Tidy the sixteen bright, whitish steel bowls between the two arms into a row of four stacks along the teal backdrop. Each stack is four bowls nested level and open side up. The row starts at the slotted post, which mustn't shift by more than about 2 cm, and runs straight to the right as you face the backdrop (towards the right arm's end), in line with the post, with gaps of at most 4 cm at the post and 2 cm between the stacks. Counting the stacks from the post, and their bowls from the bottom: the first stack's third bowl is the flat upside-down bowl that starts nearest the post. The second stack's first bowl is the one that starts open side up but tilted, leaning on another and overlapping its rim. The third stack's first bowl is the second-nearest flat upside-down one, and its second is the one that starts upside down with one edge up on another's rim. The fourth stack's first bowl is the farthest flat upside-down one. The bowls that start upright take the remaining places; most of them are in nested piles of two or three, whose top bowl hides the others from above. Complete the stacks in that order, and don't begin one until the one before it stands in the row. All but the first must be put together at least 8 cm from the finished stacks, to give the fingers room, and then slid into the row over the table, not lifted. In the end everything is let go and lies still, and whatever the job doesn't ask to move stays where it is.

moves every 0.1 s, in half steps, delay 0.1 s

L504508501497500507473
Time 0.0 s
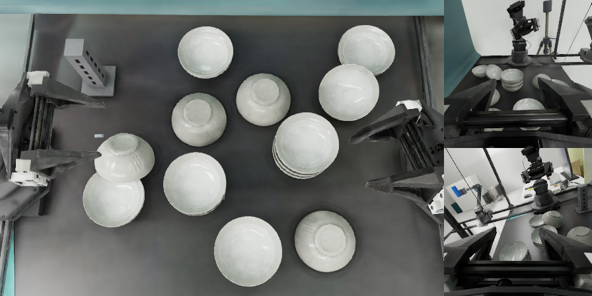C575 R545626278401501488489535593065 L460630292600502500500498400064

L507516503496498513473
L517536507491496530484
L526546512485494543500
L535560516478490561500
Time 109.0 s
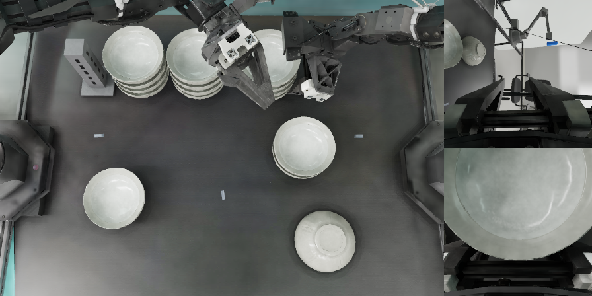C575 R533694339450587499496500600064 L517636302561520424507402479036

R479494508 L492490503478496502500
R485492509 L495498509488498500500
R487492508 L498502511494498501500
R489494508 L500506510
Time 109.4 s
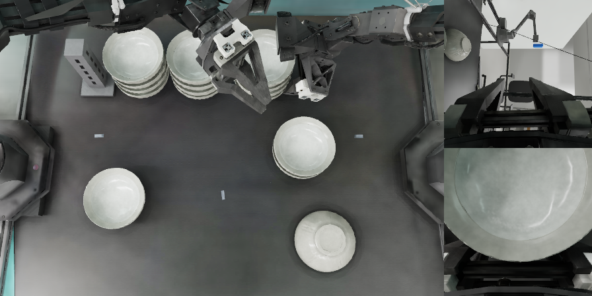C575 R532694339450587499496500600064 L515634300562512423508401491036

R487492508 L500506512
R489494508 L498506513
R497484507 L500506510
R509476505498502502500 L499506506
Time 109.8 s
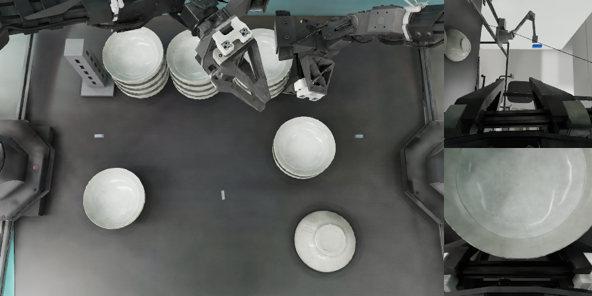C575 R531693340450586499497499600064 L515634301563512423508401492036

R527444505 L500504502
R544414507 L502506500
R557404476498502498500 L502508500
R565408444493504493500 L502508500
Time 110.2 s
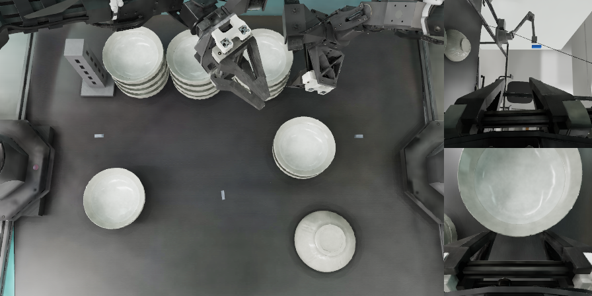C575 R534684339449586498497500600064 L515634302563511423508401493036

R551436396487502486500 L502506500
R535462364484500480500
R526486343486492476500
R523494342488490476500
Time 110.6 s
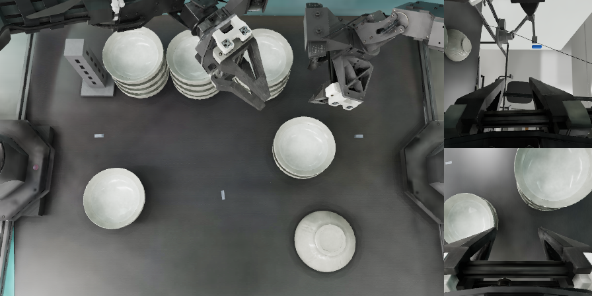C575 R541672326454588494501508600064 L515634302563511423509401493036

R526502345493486473500
R526510347495484470500
R525516352502482467500
R526522355506480464500
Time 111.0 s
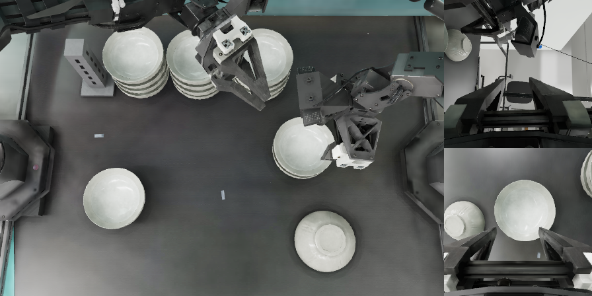C575 R544671298468594486497514599064 L515635302563511423509401493036

R520524358513478467500
R517524363517478471500
R514524380521482478500
R510524395522484484500
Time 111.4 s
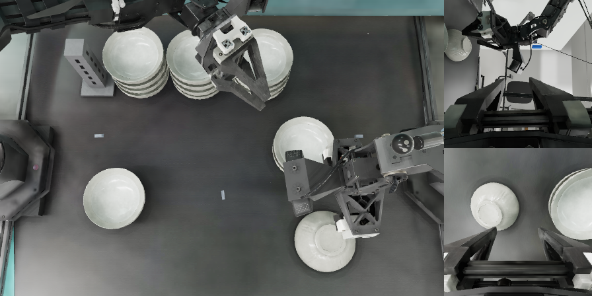C575 R549675269492599490489509599064 L515635302563511423509401493036

R508518428518490489500
R502514453513494494500
R499506480508498497500
R497502496
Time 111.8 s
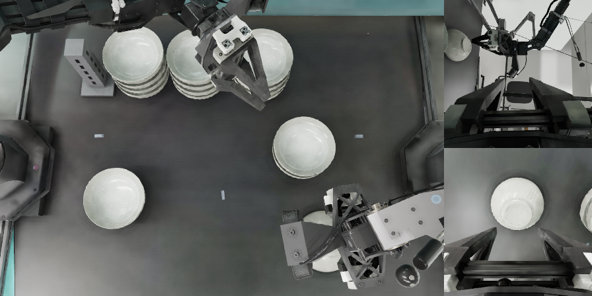C575 R551678256498600498483501599064 L515635302563511423509401493036

R497502505
R497502505
R495500505
R497502505
R497502505
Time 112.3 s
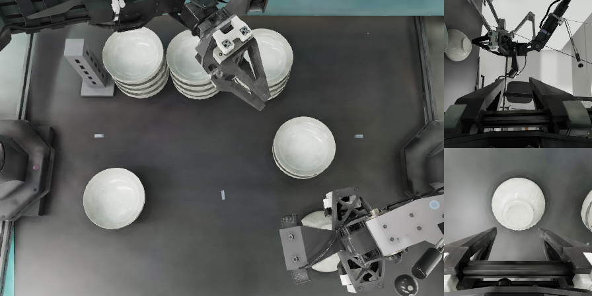C575 R551678255499600500483500599064 L515635302563511423509401493036

hold
hold
hold
hold
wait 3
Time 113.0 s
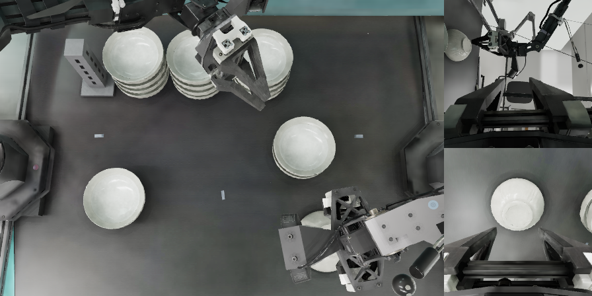C575 R550678256499600500483500599064 L515635302563511423509401493036

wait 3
R500510498
R500520498
R502542500
R506560501
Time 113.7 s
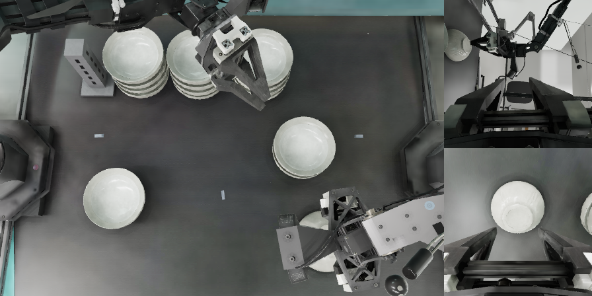C575 R550679256498600500483500599064 L515635302563511423509401493036

R509556503
R511544502
R511526502
R511514502
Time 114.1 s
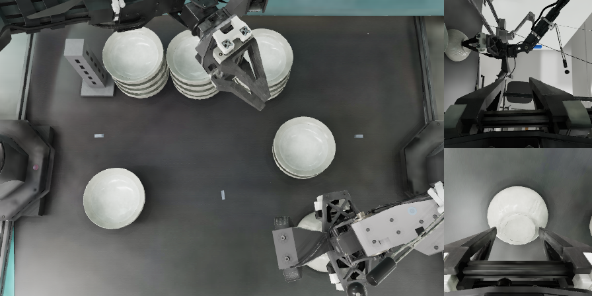C575 R549688255498600500483500599064 L515635302563511423509401493036

R511508502
R511506502
R511506502
R511506502
R511504502
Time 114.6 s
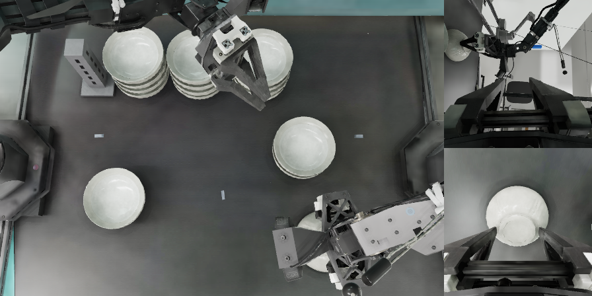C575 R549689256498600500484500599064 L515635302563511423509401493036

R506502501
R504502499
hold
R500498498500498500460
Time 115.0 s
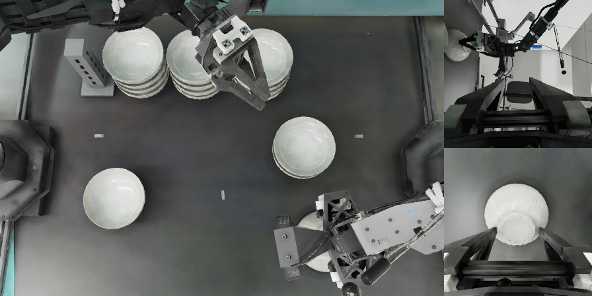C575 R550689256499600500484500599064 L515635302563511423509401493036

R500498498500498502460
R502498500500500500460
R500494500500500500460
R502482498500500500460
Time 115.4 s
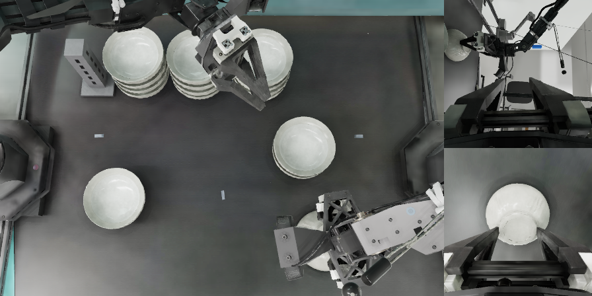C575 R550689256499600500483500599057 L515635302563511423509401493036

R500468498
R489434508510498508490
R477404518519496517490
R458386540543494535490
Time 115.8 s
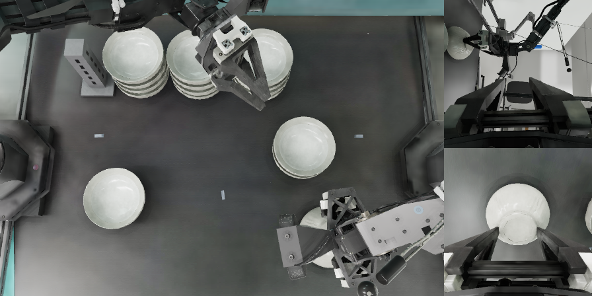C575 R551686257500600503483497599057 L515635302563511423509401493036

R445382560563494548490
R439388567573494558490
R435392572574496564490
R435396572572498567490
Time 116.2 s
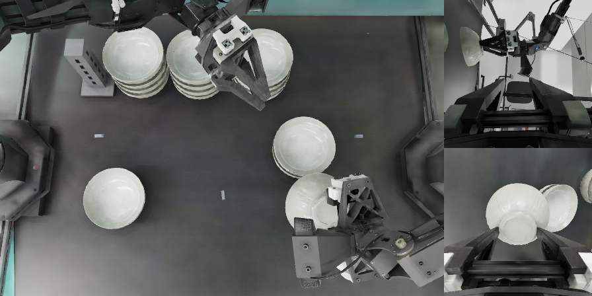C575 R543667268474588539488456589056 L515634302563511423509401493036

R440400573573500569490
R445408566566498564490
R452418561561498558490
R465440543544496543490
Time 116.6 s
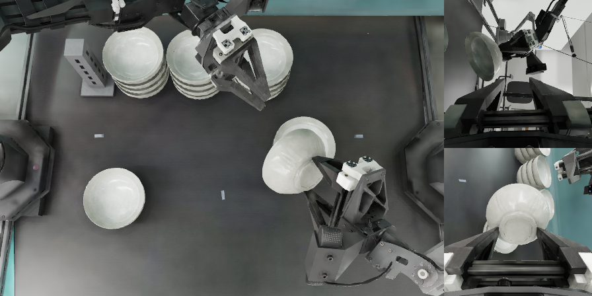C575 R533653281446550568511425565056 L515634302563511423509401493036

R477456528529496529490
R484474515517498517490
R492486510508502509490
R495492507505502505490
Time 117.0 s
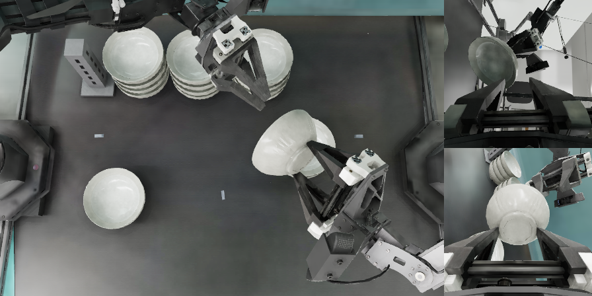C575 R529647285438531572521418553056 L515634302563511423509401493036

R497492507
R497492507503502506490
R497492507
R497494507
